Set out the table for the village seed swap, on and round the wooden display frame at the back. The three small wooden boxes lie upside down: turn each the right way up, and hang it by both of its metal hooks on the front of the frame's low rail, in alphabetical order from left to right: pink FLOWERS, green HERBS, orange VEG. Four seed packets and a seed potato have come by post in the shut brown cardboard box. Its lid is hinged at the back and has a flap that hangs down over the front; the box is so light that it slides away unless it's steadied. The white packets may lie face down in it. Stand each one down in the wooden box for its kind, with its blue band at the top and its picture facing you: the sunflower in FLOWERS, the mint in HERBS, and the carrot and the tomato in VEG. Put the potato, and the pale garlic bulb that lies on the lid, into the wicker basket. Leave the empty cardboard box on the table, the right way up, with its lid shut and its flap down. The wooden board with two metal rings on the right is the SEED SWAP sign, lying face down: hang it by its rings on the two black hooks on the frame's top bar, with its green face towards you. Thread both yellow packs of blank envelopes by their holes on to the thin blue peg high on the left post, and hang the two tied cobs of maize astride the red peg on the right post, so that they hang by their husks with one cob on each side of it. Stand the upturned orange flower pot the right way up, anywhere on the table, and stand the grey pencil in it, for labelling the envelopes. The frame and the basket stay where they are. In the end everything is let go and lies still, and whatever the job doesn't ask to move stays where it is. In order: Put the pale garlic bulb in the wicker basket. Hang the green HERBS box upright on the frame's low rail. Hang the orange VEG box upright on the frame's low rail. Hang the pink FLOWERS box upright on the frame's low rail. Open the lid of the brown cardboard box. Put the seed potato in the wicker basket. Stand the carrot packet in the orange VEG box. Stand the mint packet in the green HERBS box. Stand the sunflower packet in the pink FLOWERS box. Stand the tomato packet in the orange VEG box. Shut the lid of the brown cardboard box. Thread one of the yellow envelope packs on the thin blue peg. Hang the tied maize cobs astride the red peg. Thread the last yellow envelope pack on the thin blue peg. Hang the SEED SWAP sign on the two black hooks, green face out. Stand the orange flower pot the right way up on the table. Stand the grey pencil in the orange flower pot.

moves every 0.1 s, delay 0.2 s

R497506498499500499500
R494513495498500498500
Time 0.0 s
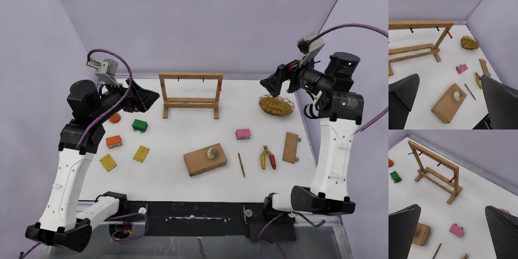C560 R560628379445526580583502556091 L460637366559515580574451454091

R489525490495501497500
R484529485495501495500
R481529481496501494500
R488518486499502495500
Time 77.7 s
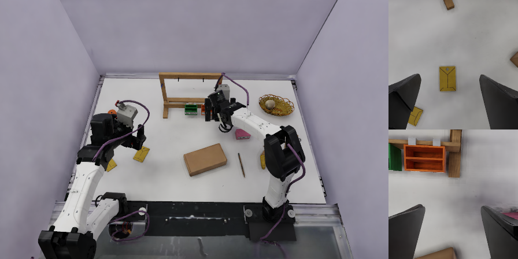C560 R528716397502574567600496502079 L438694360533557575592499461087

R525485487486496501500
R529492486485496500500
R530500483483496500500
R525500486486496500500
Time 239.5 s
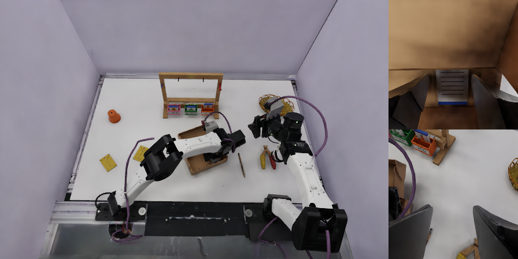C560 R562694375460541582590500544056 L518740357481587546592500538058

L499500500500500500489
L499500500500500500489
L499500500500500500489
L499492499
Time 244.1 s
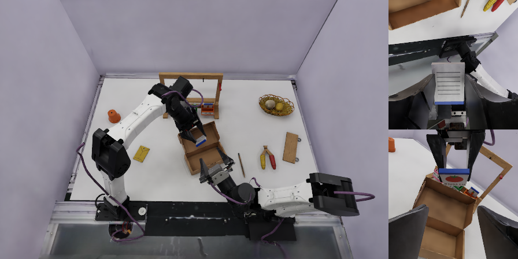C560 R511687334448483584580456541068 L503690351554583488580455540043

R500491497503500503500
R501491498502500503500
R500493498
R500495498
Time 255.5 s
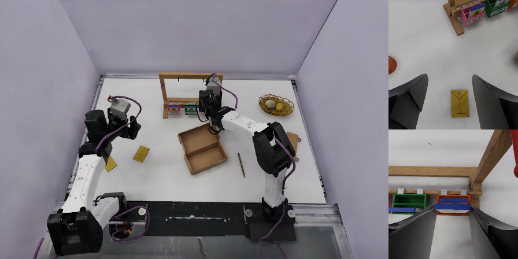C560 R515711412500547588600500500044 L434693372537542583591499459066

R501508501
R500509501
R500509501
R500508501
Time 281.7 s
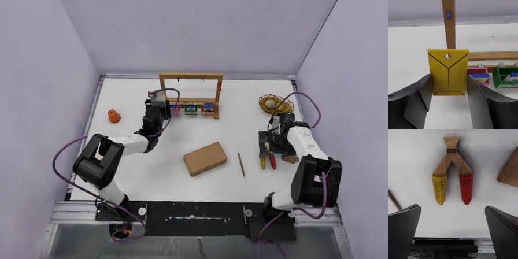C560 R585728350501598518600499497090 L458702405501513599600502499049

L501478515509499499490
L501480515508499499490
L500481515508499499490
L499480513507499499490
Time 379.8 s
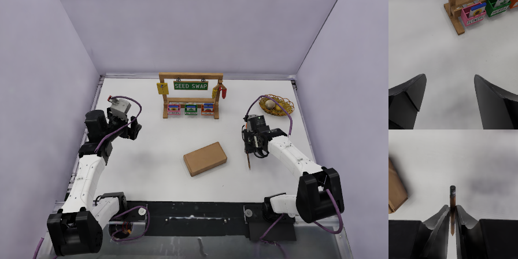C560 R559724357493589545599501513006 L433693372537542583592499460071

R520462538534504501494
R520460537535504502494
R519457538535504502494
R517457536535503503494
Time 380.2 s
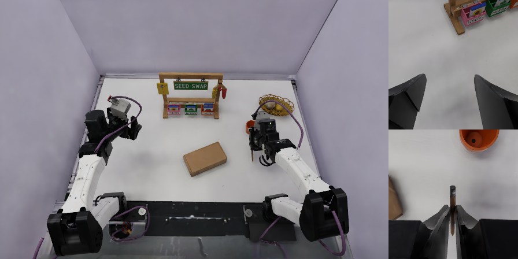C560 R564718364493574566599500511006 L433693372537542583592499460071

R514456535533502503494
R510461529528501503494
R507464524523500502494
R504469518517500501494
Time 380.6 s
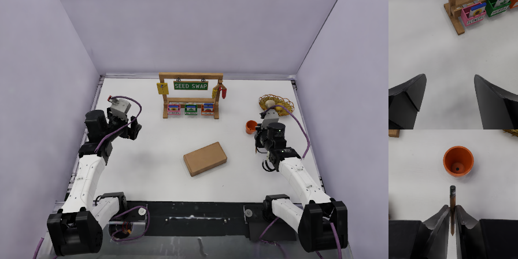C560 R569713370495556582600499507007 L433693372537542583592499460071

R503474514513500501494
R503478511511501501494
R503480510509501501494
R504481509509501501494
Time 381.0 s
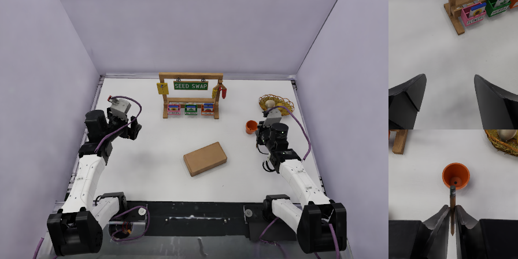C560 R569710373494548587600499508007 L433693372537542583592499460071

R504482508508501501494
R503483507507501500494
R501488505505501500494
R500493503503500500494
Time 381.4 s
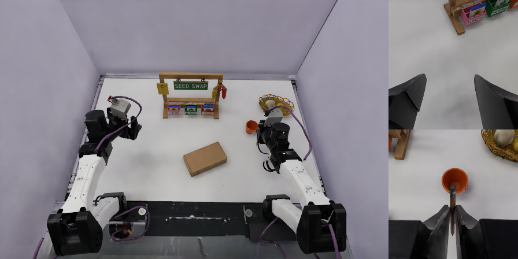C560 R570707374494545589600500507006 L433693372537542583592499460071

R500497502
R501498501
hold
hold
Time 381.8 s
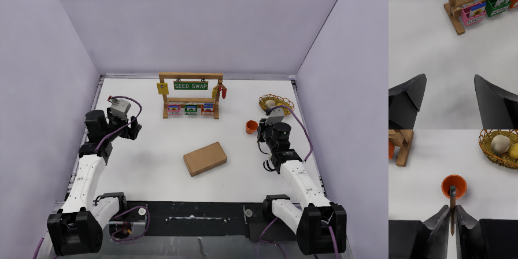C560 R570705375494541591600500507006 L433693372537542583592499460071

hold
R499499507
R499497514
R497494528
R496488541
R496483546
R495484547503500500494
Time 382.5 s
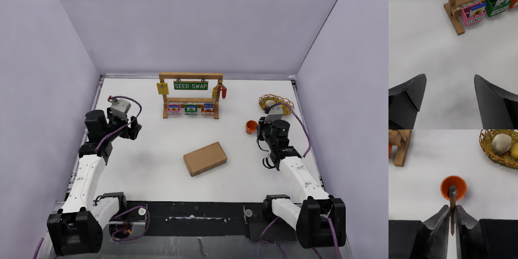C560 R570706379494544590600500507006 L433693372537542583592499460071

R495487545503500500494
R495492543503500500494
R495495541
R496503531
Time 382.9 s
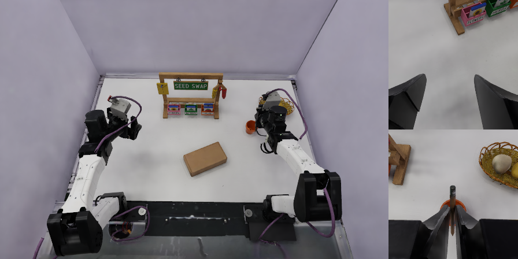C560 R569704392494543590600500507006 L433693372537542583592499460071

R496509523
R497516513
R497520508
R497524503
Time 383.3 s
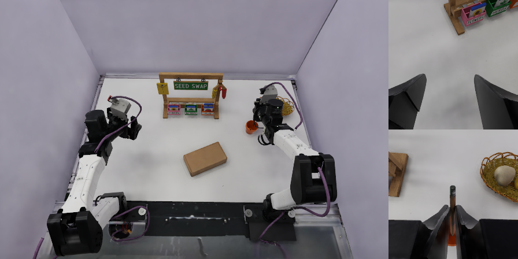C560 R569706401494543590600500507006 L433693372537542583592499460071

R498528498
R498522497
R497519496
R498517496
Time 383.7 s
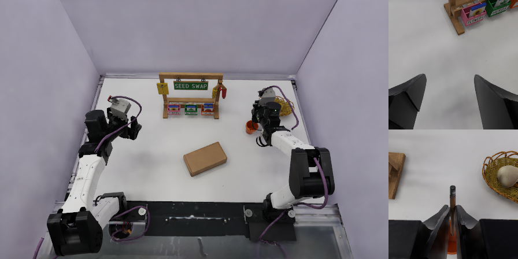C560 R569712402494541591600500507006 L433693372537542583592499460071

R498518495
R498520494
R498518495
R498517495
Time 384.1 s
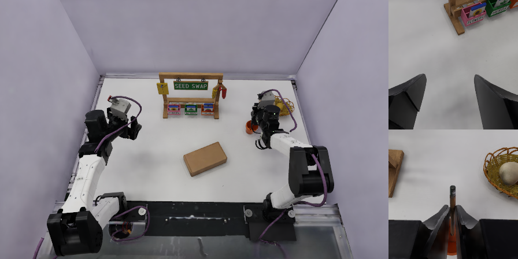C560 R569714401494540591600500507006 L433693372537542583592499460071

R498518494
R498517494
R498517494
R498514495
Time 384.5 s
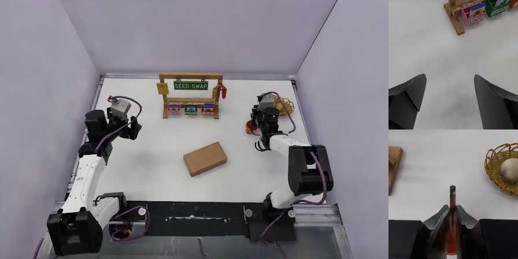C560 R569717401493540592600500507006 L433693372537542583592499460071

R498513496
R498512496
R498512496
R498512496
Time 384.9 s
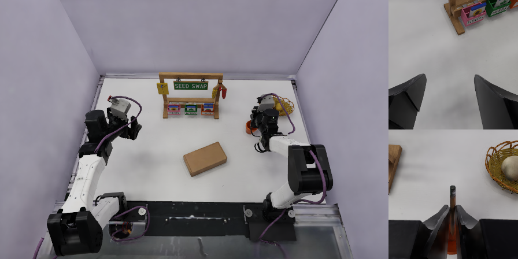C560 R569717400493539592600500507006 L433693372537542583592499460071

R498512495497500500494
R498511496
R499507497
R499502499
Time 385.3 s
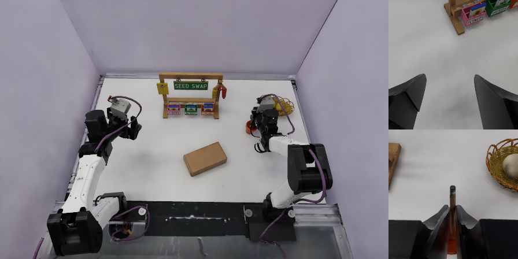C560 R569719400493540591600500507006 L433693372537542583592499460071

hold
hold
hold
R499500500500501500530
R500500500500501500530
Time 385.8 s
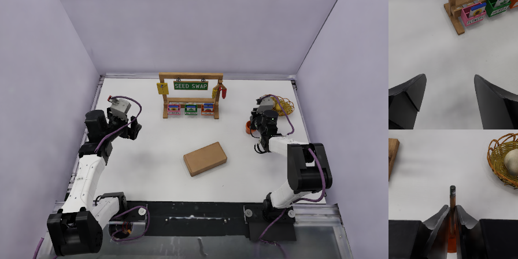C560 R569721399494541591600500507006 L433693372537542583592499460071

R500499500500501500526
R500499500
R501494495
R501490490
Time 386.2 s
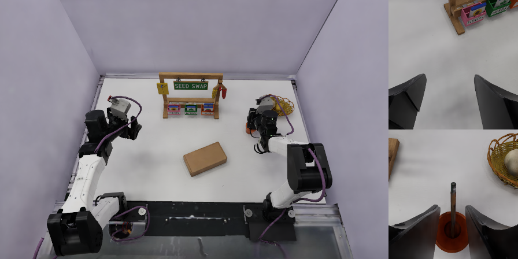C560 R569721399494541591600500507035 L433693372537542583592499460071

R502478477
R502466466
R503460455500500500514
R504464448499500500514
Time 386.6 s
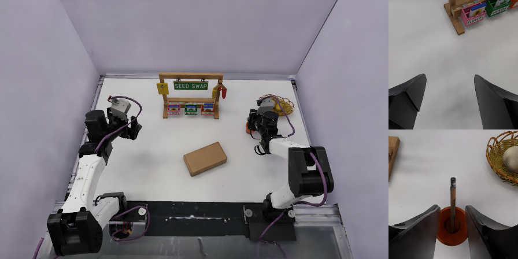C560 R569718396494541591600499506035 L433693372537542583592499460071

R504482454495500500519
R503498463492500500510
R502509474491500500507
R502513479491500500500
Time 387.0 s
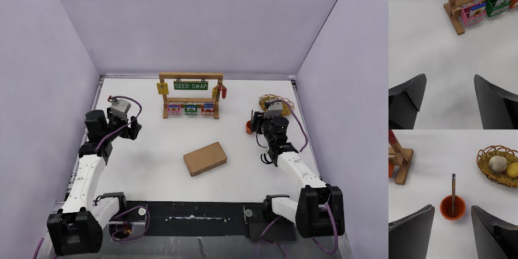C560 R570702384494534594600499506054 L433693372537542583592499460071

R502509482493500500500
R501502485495500500500
R501500487496500501500
R501501487497500501500
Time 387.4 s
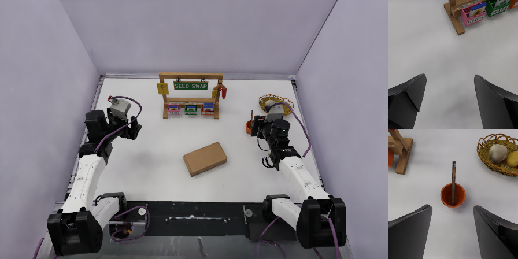C560 R570703379495539592600499506058 L433693372537542583592499460071

R501500488
R501501490
R501502493
R500504494497499501500
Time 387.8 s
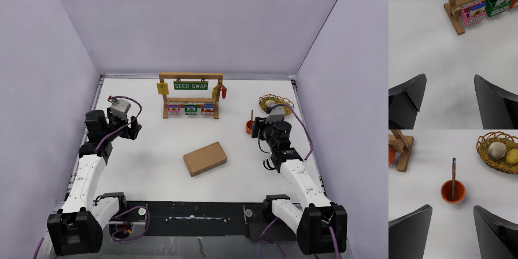C560 R570702376495539592600499506058 L433693372537542583592499460071

R500505495497500501500
R500504496497500501500
R500504496
R500503496
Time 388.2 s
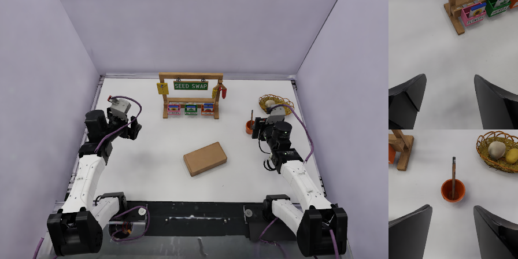C560 R570702376495539592600499506058 L433693372537542583592499460071

R500501497
hold
hold
hold
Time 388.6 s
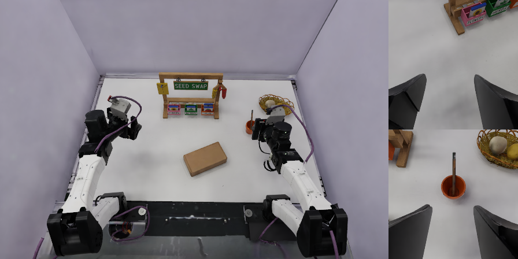C560 R570703375495541591600499506058 L433693372537542583592499460071

hold
hold
hold
hold
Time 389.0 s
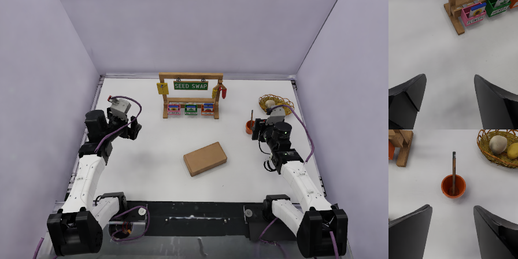C560 R570703374495542591600499506058 L433693372537542583592499460071

hold
hold
hold
hold
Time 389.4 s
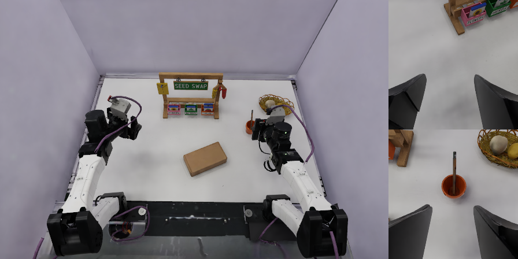C560 R570703374495542591600500506058 L433693372537542583592499460071

hold
hold
hold
hold
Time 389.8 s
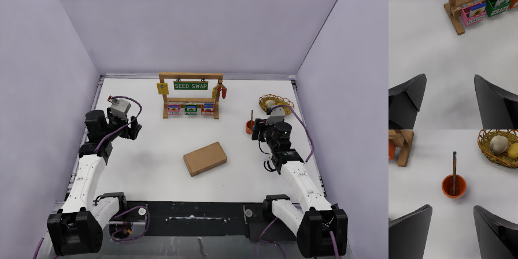C560 R570703374494542591600500506058 L433693372537542583592499460071

hold
hold
hold
hold
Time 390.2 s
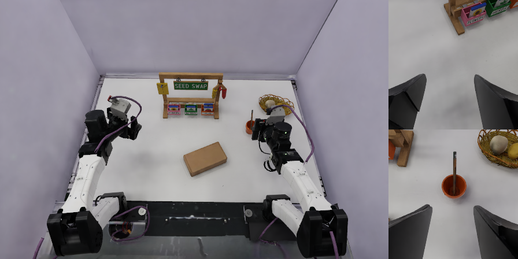C560 R570703374494542591600500506058 L433693372537542583592499460071

done
